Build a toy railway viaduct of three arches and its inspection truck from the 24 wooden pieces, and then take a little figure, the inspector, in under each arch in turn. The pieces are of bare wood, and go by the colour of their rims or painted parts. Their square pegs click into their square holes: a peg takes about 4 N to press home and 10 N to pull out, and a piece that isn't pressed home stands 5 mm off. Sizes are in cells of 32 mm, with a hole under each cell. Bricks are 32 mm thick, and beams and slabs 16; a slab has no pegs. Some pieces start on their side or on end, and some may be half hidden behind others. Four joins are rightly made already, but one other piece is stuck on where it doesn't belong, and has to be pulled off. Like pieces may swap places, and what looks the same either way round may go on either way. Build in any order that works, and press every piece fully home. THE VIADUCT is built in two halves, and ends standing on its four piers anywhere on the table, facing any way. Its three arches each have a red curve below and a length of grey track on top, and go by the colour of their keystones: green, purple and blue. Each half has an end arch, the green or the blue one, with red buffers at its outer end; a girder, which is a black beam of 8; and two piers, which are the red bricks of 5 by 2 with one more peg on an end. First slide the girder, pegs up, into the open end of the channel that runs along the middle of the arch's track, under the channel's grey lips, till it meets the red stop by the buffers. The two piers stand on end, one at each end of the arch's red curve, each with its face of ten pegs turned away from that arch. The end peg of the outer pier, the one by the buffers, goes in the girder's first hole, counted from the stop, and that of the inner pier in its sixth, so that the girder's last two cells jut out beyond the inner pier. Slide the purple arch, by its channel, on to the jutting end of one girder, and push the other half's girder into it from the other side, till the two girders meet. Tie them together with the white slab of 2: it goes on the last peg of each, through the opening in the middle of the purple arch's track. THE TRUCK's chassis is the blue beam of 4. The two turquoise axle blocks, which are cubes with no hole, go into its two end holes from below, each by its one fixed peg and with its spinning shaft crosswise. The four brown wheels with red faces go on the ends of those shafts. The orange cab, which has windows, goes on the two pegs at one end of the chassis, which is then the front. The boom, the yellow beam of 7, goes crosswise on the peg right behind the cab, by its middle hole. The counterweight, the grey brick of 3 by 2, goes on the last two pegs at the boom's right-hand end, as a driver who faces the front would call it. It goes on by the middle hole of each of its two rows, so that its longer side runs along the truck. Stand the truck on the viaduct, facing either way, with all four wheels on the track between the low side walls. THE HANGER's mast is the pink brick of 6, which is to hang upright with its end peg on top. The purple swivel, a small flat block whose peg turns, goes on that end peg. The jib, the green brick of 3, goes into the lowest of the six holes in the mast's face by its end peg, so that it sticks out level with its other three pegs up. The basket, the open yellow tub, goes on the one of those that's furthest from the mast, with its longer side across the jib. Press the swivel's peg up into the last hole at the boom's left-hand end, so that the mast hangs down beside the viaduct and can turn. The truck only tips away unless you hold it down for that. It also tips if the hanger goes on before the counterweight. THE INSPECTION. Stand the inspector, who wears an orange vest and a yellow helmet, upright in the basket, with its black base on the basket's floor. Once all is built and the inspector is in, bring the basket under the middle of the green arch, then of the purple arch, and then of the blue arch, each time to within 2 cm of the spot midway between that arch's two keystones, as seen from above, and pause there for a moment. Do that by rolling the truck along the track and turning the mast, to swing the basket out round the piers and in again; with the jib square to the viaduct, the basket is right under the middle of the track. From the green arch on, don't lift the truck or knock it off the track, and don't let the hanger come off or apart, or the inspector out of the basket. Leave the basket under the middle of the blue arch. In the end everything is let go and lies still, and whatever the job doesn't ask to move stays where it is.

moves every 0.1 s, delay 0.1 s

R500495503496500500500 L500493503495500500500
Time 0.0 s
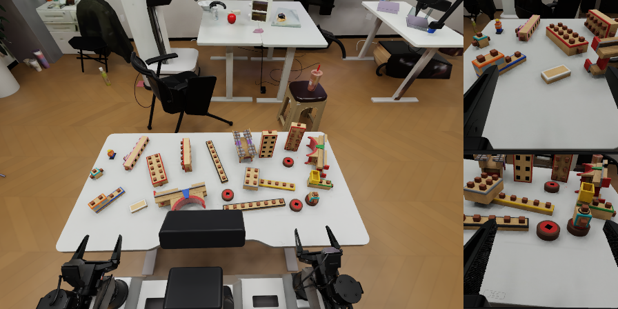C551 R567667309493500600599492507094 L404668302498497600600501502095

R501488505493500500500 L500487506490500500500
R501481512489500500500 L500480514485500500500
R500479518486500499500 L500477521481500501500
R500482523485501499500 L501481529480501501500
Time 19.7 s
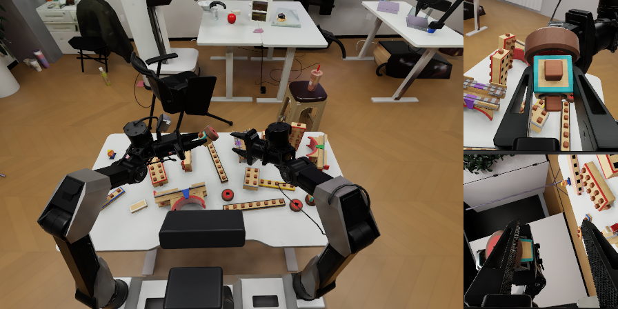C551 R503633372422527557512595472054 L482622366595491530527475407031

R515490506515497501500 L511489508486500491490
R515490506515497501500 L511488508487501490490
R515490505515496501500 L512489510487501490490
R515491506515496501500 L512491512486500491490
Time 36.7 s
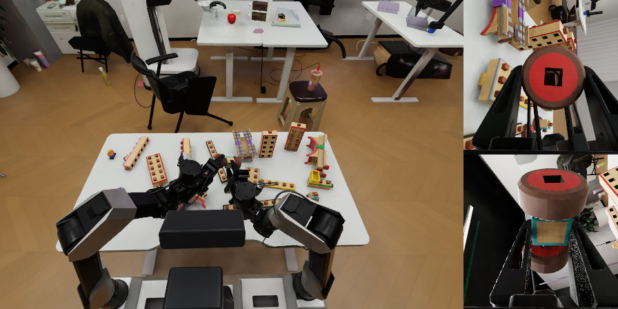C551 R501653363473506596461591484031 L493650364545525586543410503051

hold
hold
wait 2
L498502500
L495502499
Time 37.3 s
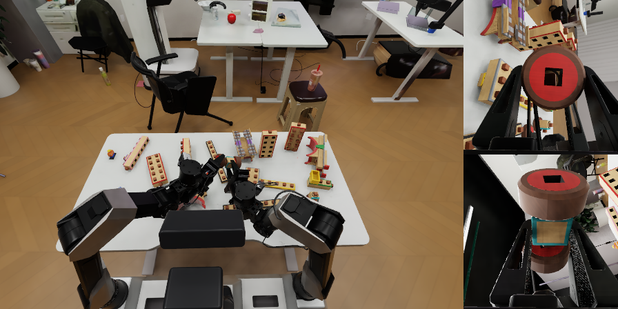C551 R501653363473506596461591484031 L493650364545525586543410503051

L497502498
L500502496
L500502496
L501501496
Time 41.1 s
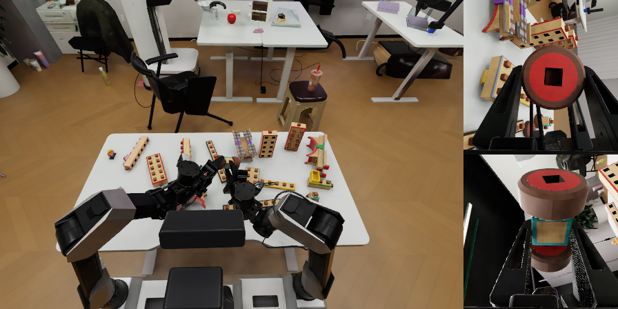C551 R500653362471505595461590483031 L492651363547525585543410503051

L497499501
hold
L499498501
L500498501
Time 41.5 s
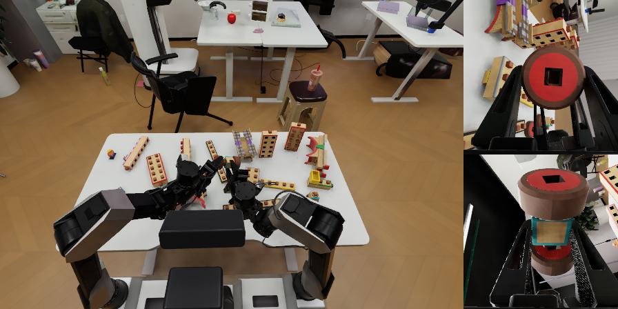C551 R500653362471505596461590483031 L492651363546526585543410504051

L500498501
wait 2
L502498498500501500490
L505496497
L507496498501501500490
L507499499
L506501499
L506502500
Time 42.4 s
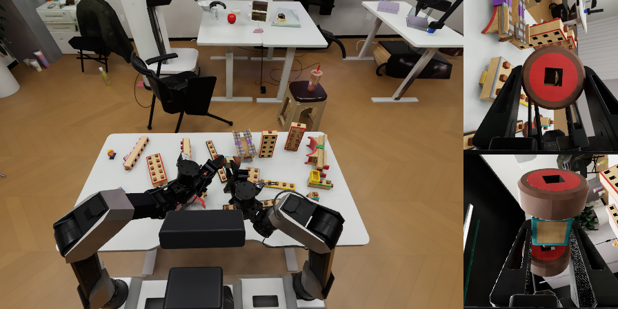C551 R500653362472505596461590483031 L492650363546525585543410503051

L505501499
L504502499
L504502498
L504502498
L504502498
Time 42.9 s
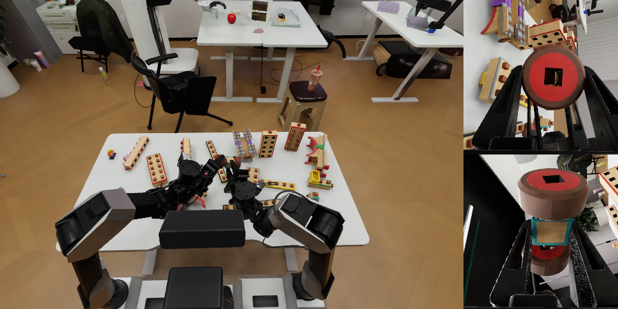C551 R501653363472505596461591483031 L493650363546525586543410503051

L503502499
L503501499
L502500499
L502500499
L502500499
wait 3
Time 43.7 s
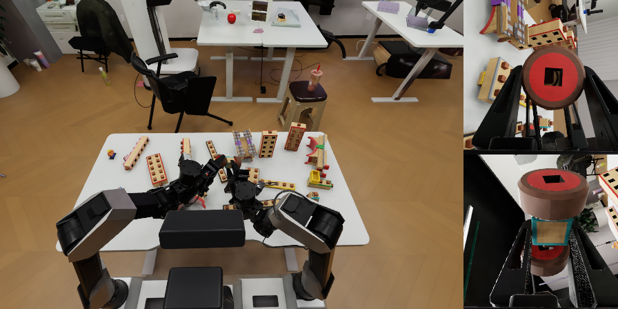C551 R501653363473506596461591483031 L493650363546525585543410503051

hold
L497502501
L494504502
L495503500
L497503499
L498501499
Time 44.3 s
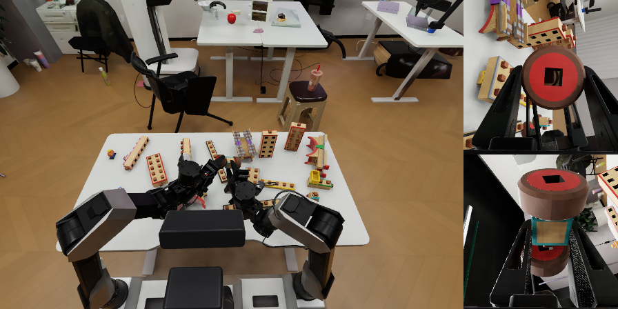C551 R501654363472506596461591483031 L493650363547524585543410502051

L498501498
L498501500
L497501503
L497501504
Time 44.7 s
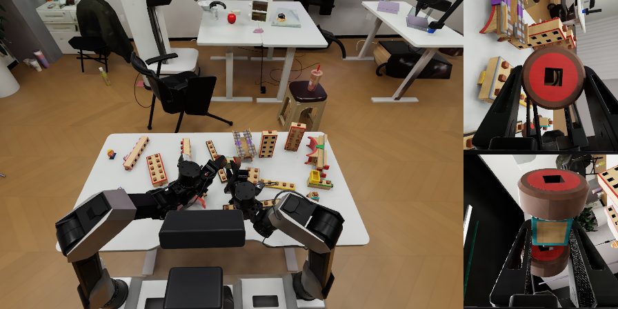C551 R501654362472506596461591483031 L493650363547524585543410502051

L497501505
L496502505
L496503506
L497503502
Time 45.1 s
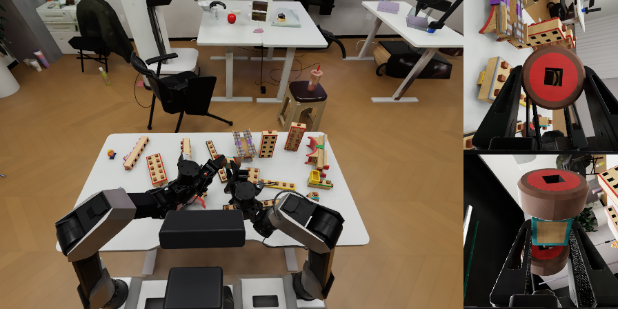C551 R501654363472506596461591483031 L493650363547524585543410502051

L499503499
L500503499
L501502500
L501502501
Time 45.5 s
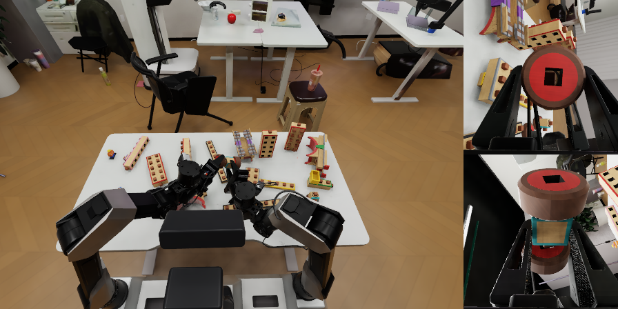C551 R501653362472506596461591483031 L493650364546524585543410502051

L501503500
L500503500
L500503500
L500503500
L500503500
L500503500
L500502500
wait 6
L497500500
L494499500
L492498499
L493497500
L494497501
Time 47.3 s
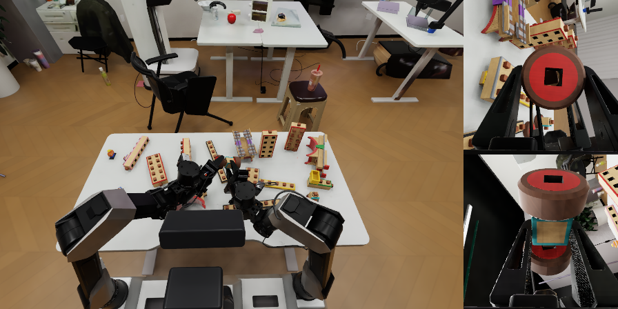C551 R501653362472506596461591483031 L492650363547524585543410502051

L495497502
L495497502
L495497502
L496496502
L496496502
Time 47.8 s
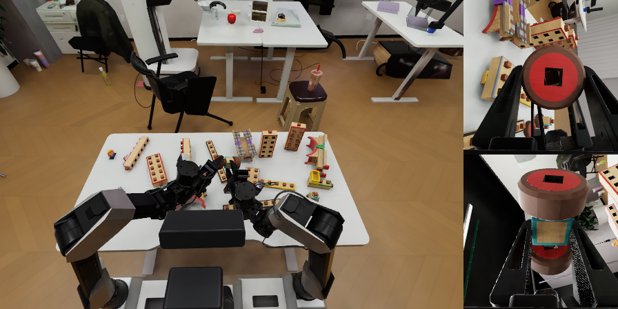C551 R500653362471505596461590483031 L492650363547525585543410502051

R502501501 L497497502
R502501501 L498497501
R502502501 L498497501
R502502501 L499498501
R502501501 L499498501
R501502500
hold
L502498501498499500490
L504497501496499500490
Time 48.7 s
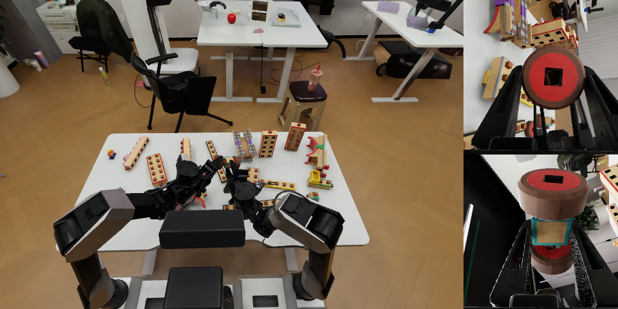C551 R500653362471505596461590483031 L492651363546526585544410503051

L506497501
L506498501
L504501500
L503502500
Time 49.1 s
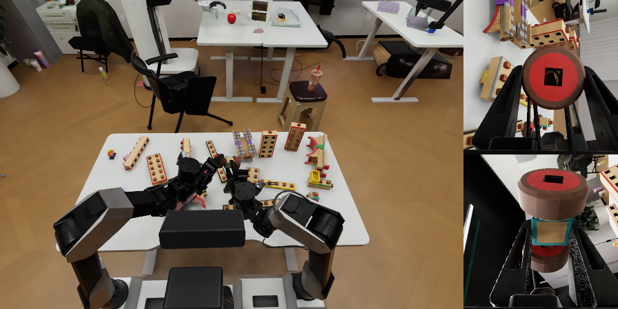C551 R500653362472505596461590483031 L492649364546527585543410506051

L503501499
L503501499
L502501499
L502501499
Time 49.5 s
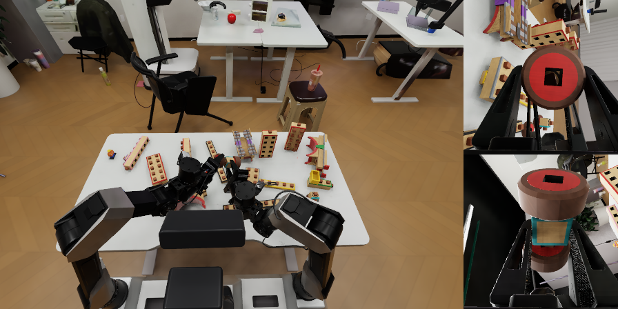C551 R501653362472505596461590484031 L493649364545527585543410506051

L502501499
L502501499
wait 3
L498501499
L495502498
L496501497
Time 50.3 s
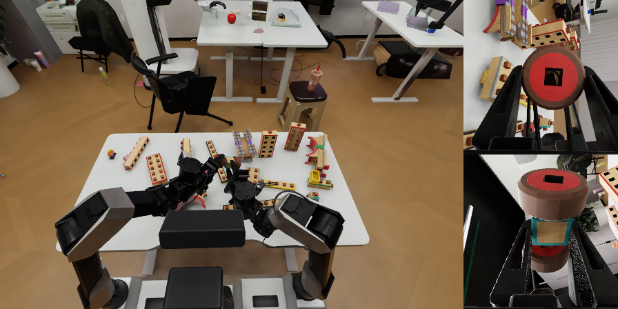C551 R501653362472506596461591483031 L493650364545528585544410506051

L498500497
L500499498
L500499497
L499499500
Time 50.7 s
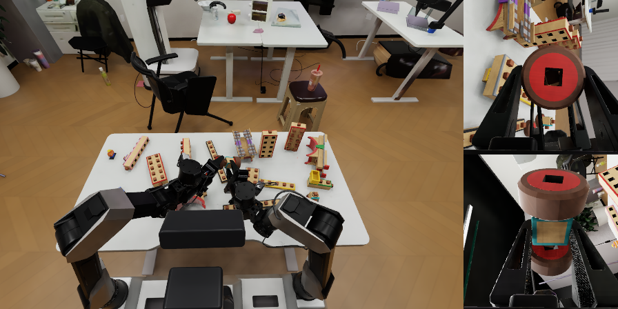C551 R501653362472506596461591483031 L492651363545528585544410507051

L499500503
L498499504
L497499504
L497500505
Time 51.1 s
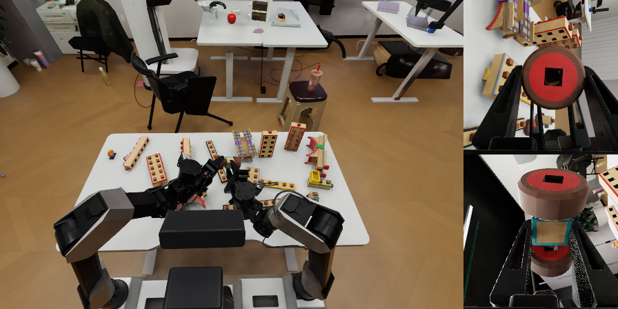C551 R501653363472506596461591483031 L493651363546528584544410506051

L497500505
L498500502
L500499499
L501500500
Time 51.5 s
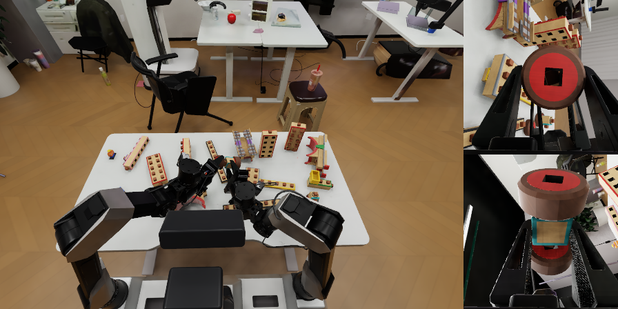C551 R501653363472506596461591483031 L492651363546528584544410506051

L502500500
hold
hold
hold
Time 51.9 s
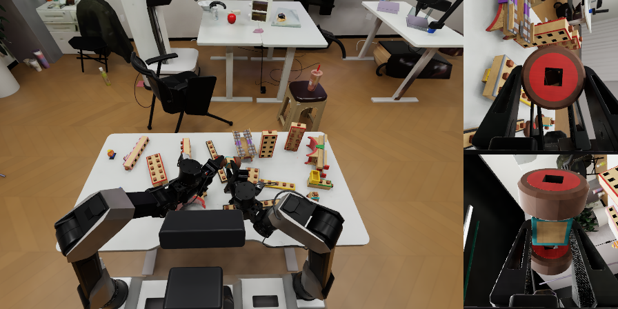C551 R501653363472506596461591483031 L493651363545528585544410507051

hold
L498499500
L495498500
L492497500
L493497500
L495498501
R502499501 L496498501
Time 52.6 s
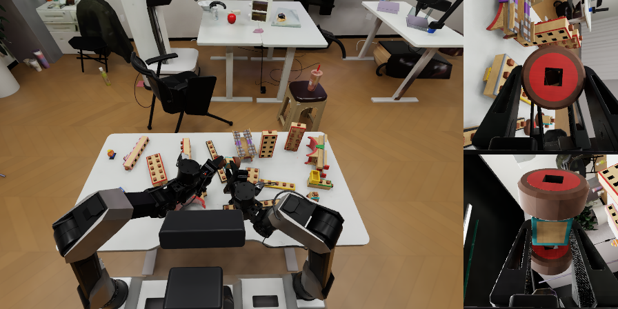C551 R500653362471506596461591483031 L492651363546528584544410506051

R502499501 L496498501
R502500501 L496498501
L497499501
L497498502
L498498502
L498499501
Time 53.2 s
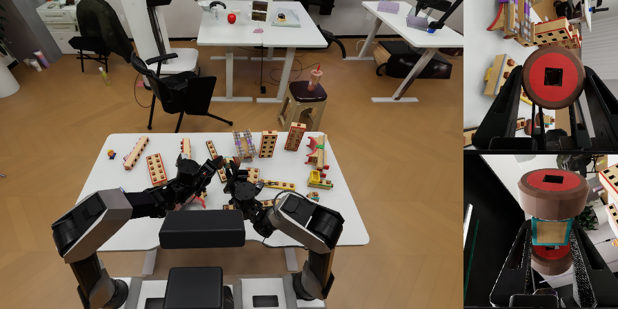C551 R500653362471505596461590483031 L491651363546528584544410506051

hold
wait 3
L502499499499499500490
L503498498497498499490
L504498497495497498490
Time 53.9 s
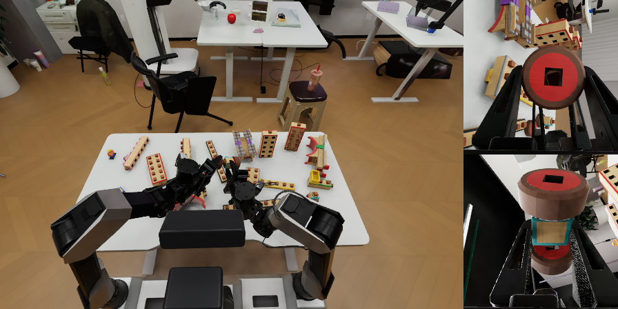C551 R500653362471505596461590483031 L491651363545529585543410508051

L506499496494497498490
L506500497497498499490
L506501499
L505502500
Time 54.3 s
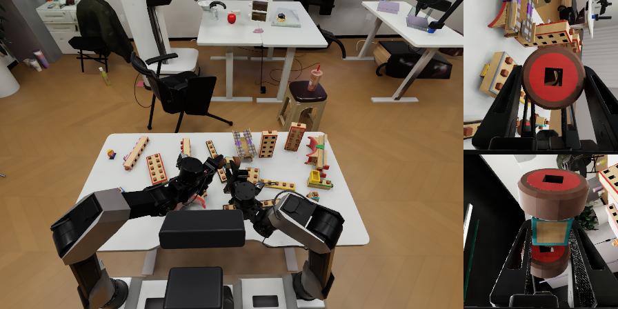C551 R500653362471505596461590483031 L492649362542532585541410514051

L505502500
L504501500
L503502499
L503502499
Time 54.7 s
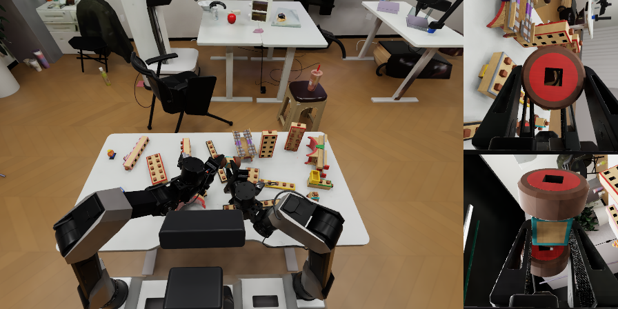C551 R501653362472505596461590483031 L493649363542532585541410514051

L503502499
L502502499
L502502498
L501502499
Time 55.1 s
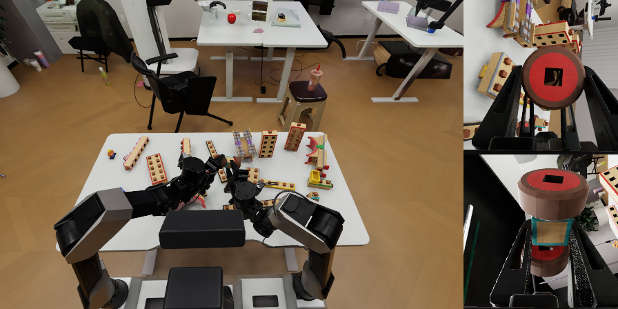C551 R501653363472505596461590483031 L493649363542532585541410514051

L501502499
L501501499
hold
L497502501
L494504503
L495502501
L497501499
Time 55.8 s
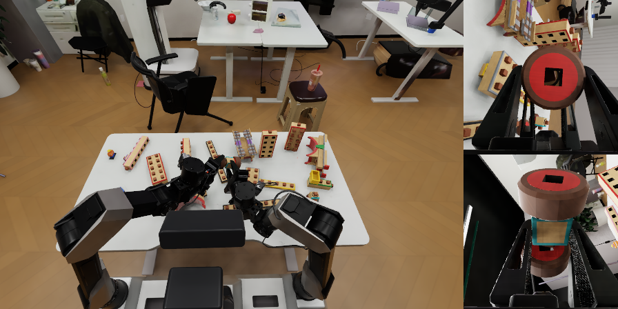C551 R501654363472506596461591483031 L493650363543532584540410514051

L499499499
L499498499
L498498501
L498498504
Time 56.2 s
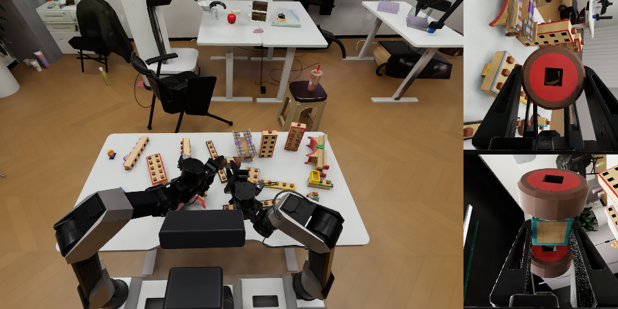C551 R501654363472506596461591483031 L493651363542532585541410514051

L498498505
L497499505
L497500505
L497501505
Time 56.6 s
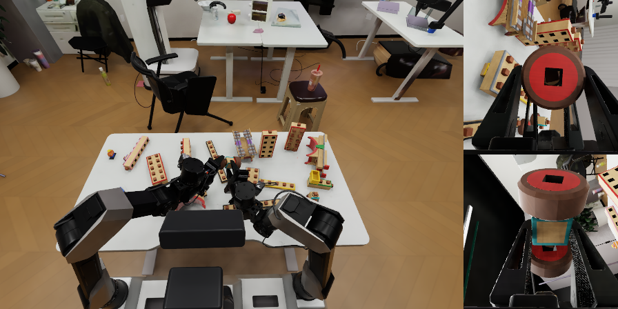C551 R501654363472506596461591483031 L493651363543532584541410514051

L498500502
L500499499
L501499500
L501500501
hold
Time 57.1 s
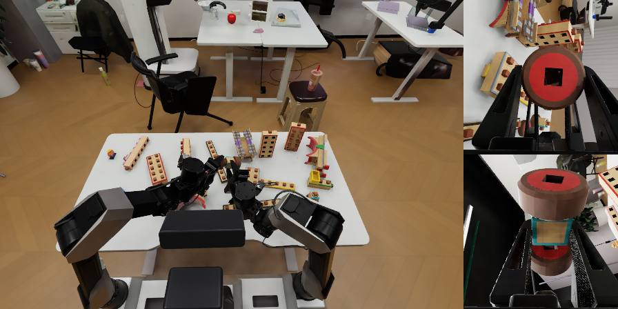C551 R501653363472506596461591483031 L493651363542532585541410514051

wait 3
L497500501
L494499500
L492497500
L494497500
L495497501
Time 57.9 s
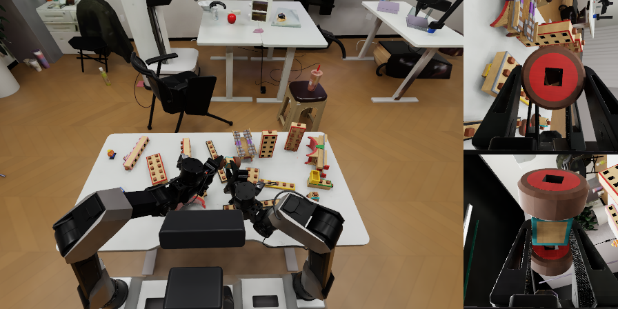C551 R500653362471505596461590483031 L492651363543533584541410514051

L497497501
L497497501
L497496501
L497496501
L498497501
L498498501
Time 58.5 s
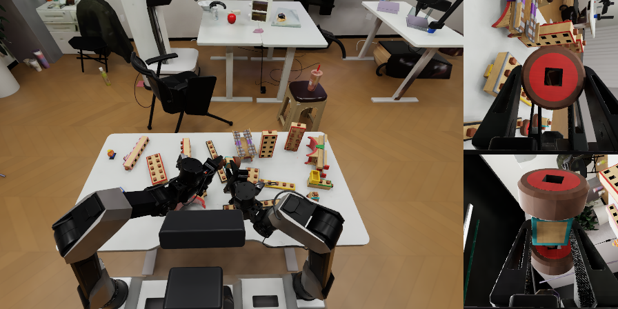C551 R500653362471505596461590483031 L491651363542533584541410514051

L499498500
hold
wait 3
L502500502498499500490
L504500504497499499490
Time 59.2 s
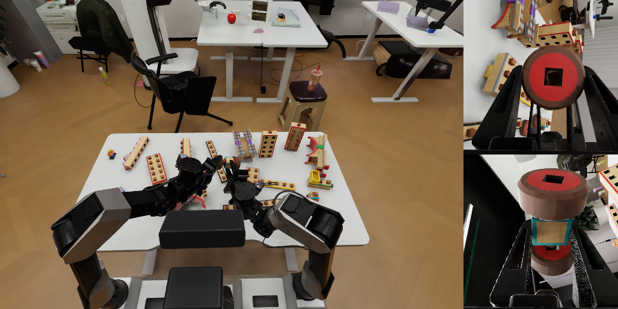C551 R500653362471505596461590483031 L491651363542533584541410515051

L507499504
L507502502
L505503500
L503502500
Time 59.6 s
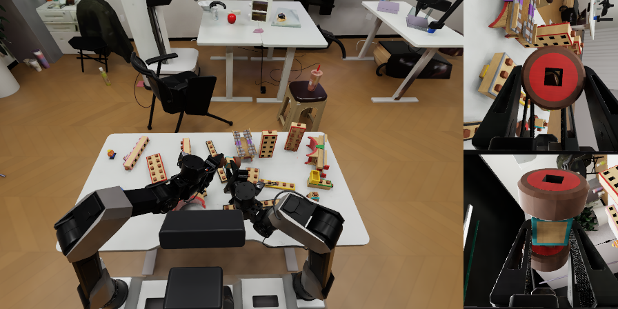C551 R501653362472506596461591483031 L492650364542534584540410516051

L502502499
L502502499
L502502499
L502501499
L502502499
L502501499
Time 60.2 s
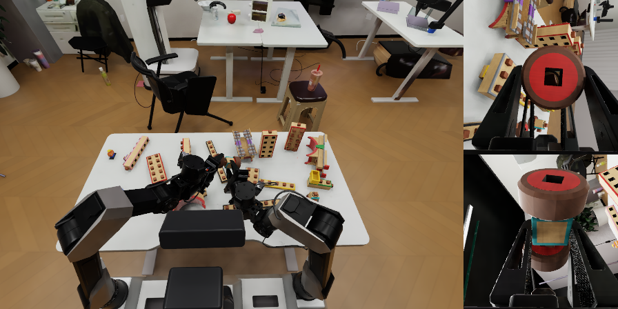C551 R501653362472506596461591483031 L492650364542534585540410517051

L501501499
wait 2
L498500499
L495499499
L495498500
L496498500497498500490
L496497500493496498490
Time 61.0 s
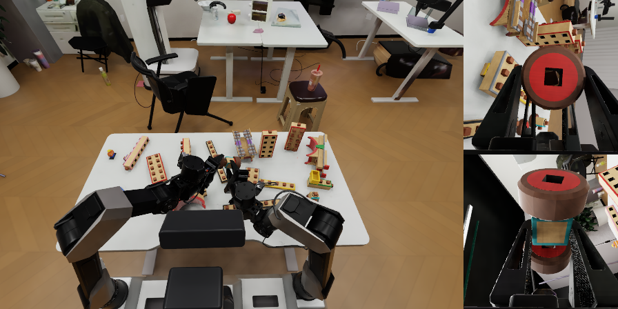C551 R501653363472506596461591483031 L492651363542535584540410518051

L497496501491495497490
L499497501490494498490
L500497501490494498490
L500497501490495498490
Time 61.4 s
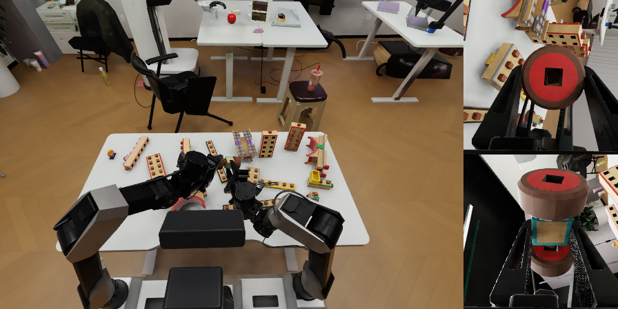C551 R501653362472505596461590483031 L492651363538546580535412533051

L500497502493496498490
L501497503496497499490
L500499502
L499499502
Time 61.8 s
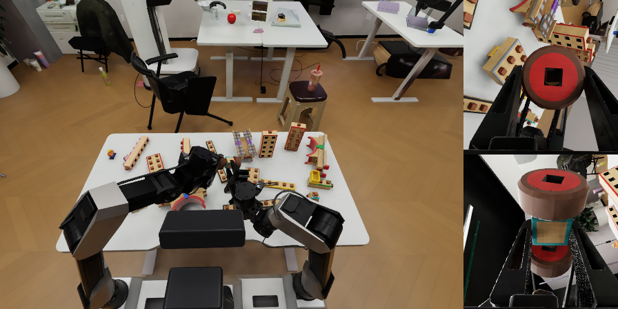C551 R501653363472506596461591483031 L493651363535553577531416543051

L499499502
L499499502
L499499502
L499499502
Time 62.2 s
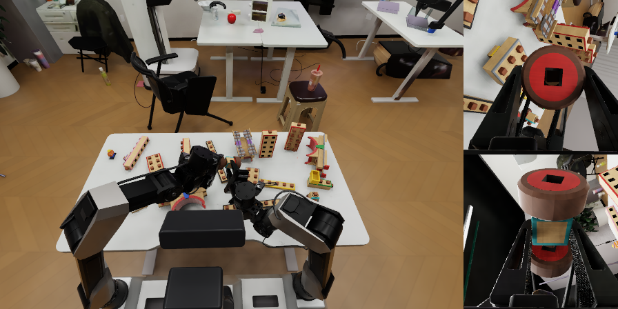C551 R501653363472506596461591483031 L493651363535553577532416544051

L499500501
L499500501
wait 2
L498499502499499499490
L497499503498498499490
L497500502497498499490
L498500501497498499490
